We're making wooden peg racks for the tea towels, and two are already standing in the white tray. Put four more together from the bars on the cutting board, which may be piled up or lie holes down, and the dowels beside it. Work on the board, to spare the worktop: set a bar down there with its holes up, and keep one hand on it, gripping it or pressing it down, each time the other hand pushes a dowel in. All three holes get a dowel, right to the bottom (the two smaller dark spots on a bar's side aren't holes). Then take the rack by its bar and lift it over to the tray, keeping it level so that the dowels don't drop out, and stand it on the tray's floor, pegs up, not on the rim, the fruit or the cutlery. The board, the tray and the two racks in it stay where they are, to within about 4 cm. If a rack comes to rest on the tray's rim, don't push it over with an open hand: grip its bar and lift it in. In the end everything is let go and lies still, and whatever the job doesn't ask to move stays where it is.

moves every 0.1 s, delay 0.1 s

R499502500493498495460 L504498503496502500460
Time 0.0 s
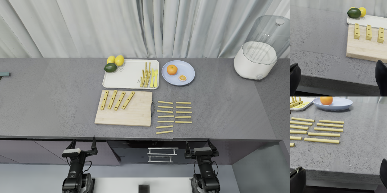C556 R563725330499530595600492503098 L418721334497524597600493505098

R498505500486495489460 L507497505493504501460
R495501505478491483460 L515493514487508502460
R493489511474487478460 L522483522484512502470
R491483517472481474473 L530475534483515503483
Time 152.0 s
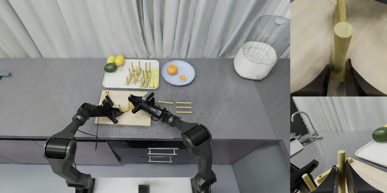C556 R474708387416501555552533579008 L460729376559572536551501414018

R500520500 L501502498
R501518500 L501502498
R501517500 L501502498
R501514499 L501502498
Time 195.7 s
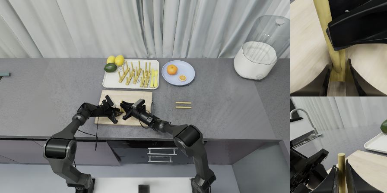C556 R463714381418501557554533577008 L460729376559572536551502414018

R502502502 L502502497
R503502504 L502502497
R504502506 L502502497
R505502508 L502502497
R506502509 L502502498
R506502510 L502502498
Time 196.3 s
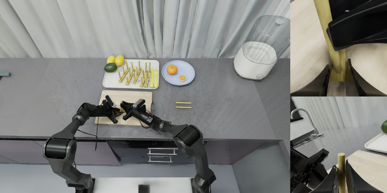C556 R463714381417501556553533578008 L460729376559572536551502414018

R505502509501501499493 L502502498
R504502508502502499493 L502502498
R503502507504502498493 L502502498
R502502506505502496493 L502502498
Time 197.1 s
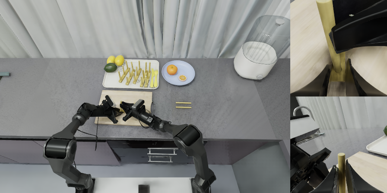C556 R462714380416500555553525581008 L460729376559572536552501414018

R499502502507502494493 L502502497
R499503502507502494493 L503502497
R499503501507502494493 L503502497
R498503500507502494493 L503502497
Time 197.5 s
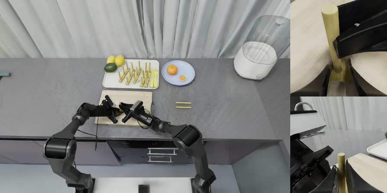C556 R461714379416500554553517583008 L460729376559572537552501414018

R498504499508502494493 L503502497
R498504499508502494493 L503502497
R498505498507502494493 L504502496
R498506498506502494493 L504502496
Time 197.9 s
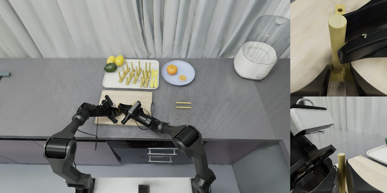C556 R460713378416499554554504584008 L459729376559572537552501415018

R499505500503502496493 L504502496
R500504501501501497493 L504502496
R501504502 L504502496
R501504502 L504502496
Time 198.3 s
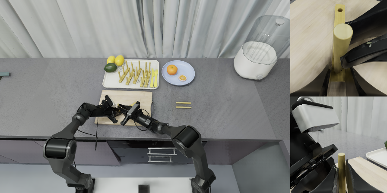C556 R459713377416499555555500584008 L459729376559572537552501415018

R501504502 L504502496
R501504502 L504502496
R501504502 L504502496
R501504502 L504502496
R501504502 L504502496
R501504502 L504502496
R500503502 L504502496
R501503502 L504502496
R501503502 L504502496
R501503502 L504502496
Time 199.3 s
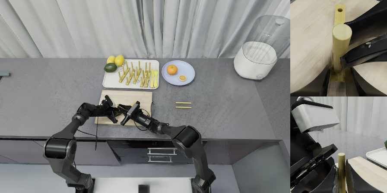C556 R459713377416499555555500584008 L459729376559572537552501415018

R501503501 L504502496
R501503501 L504502496
R501503501 L504502496
R501502501 L504502496
R501502501 L504502496
R501502501 L504502496
R501502501 L504502496
R501502501 L504502496
R500502501 L504502496
R500502501 L504502496
R500501500500500500527 L504502496
R500500500500500500527 L504502496
R500498499501500500519 L504502496
R497485494503498504500 L504502496
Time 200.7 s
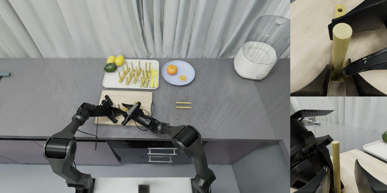C556 R461718379418505556556500583033 L459729376559572537552501415018

R500480488503497505500 L504502496
R504477484503497505500 L504502496
R515477482504499501500 L504502496
R524476482505501496500 L504502496
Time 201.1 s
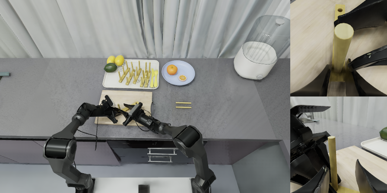C556 R463719378418508557557500582034 L459729376559572537552501415018

R537481489508505484489 L504502496
R546486496510509474489 L504502496
R553491500511510466495 L504502496
R557495502510510462500 L504502496
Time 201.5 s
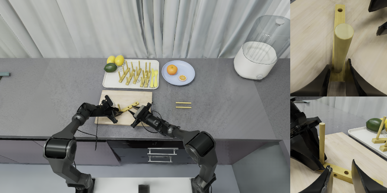C556 R478718376427526564561481577024 L459729376559572537552501415018

R560496503506508460500 L504502496
R561498503502506459500 L504502496
R559499503497503461500 L504502496
R536495502498499474500 L504502496
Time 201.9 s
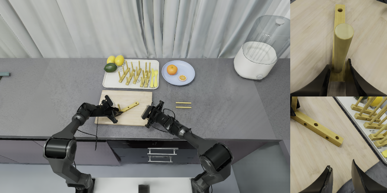C556 R502720376454555570551452571024 L459729376559572537552501415018

R535497502495496473500 L504502496
R542500503488495472500 L504502496
R554503504482494466500 L504502496
R557506504475490468500 L504502496
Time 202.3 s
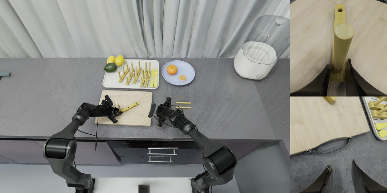C556 R518720376476575561532447578024 L459729376559572537552501415018

R556512503469488472500 L504502496
R555515509467487479500 L504502496
R552515513467488485500 L504502496
R541512518476492492500 L504502496
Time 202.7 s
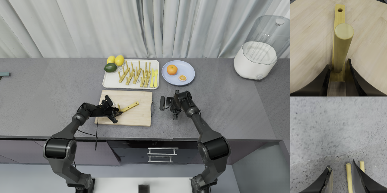C556 R541723381497596527509474596024 L459729376559572537552501415018

R531509519485496496500 L504502496
R515506510492498499500 L504502496
R503503502495498500500 L504502496
R496501496496498500500 L504502496
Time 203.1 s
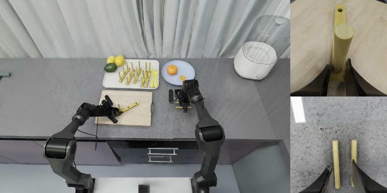C556 R550725388500599517506483598024 L459729376559572537552501415018

R494499495497498500500 L504502496
R495500494497498500500 L504502496
R495500494 L504502496
R495500495 L504502496
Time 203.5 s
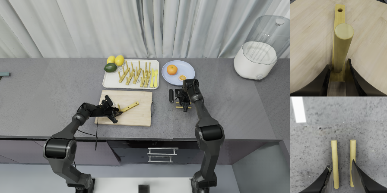C556 R550725388499599516506485599024 L459729376559572537552501415018

R496500497 L504502496
R497500498 L504502496
L504502496
L504502496
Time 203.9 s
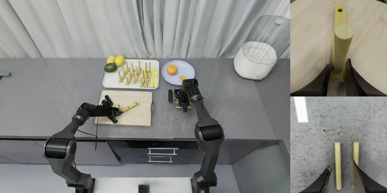C556 R549725387499599514505486599024 L459729376559572537552501415018

L504502496
L504502496
R501506501499501499500 L504502496
R501512501497501499500 L504502496
R500522501495501499500 L504502496
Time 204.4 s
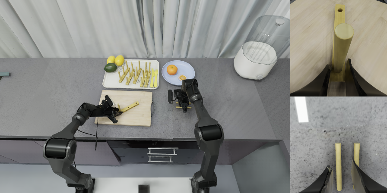C556 R549726387499599513505487599024 L459729376559572537552501415018

R500528501493501499500 L504502496
R501525501494501498500 L504502496
R501520500495500498500 L504502496
R501511500 L504502496
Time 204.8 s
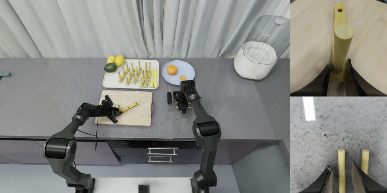C556 R549735387500600505505495600024 L459729376559572537552501415018

R500505501 L504502496
R501505501 L504502496
R501505500 L504502496
R501504500499501500477 L504502496
R501503500500501500477 L504502496
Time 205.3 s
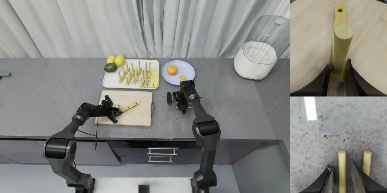C556 R549735387500600505505495600017 L459729376559572537552501415018

R500502500500501500491 L504502496
R500502500500500500493 L504502496
R500498499501501500493 L504502496
R501495499502501500493 L504502496
R501482505508504500493 L504502496
R501468510515508500493 L504502496
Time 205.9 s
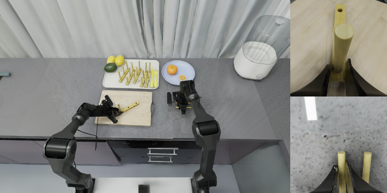C556 R549735387500600505505495600008 L459729376559572537552501415018

R489454516527516503493 L504502496
R479447520537522505493 L504502496
R463445517542523512493 L504502496
R452445513543522518493 L504502496
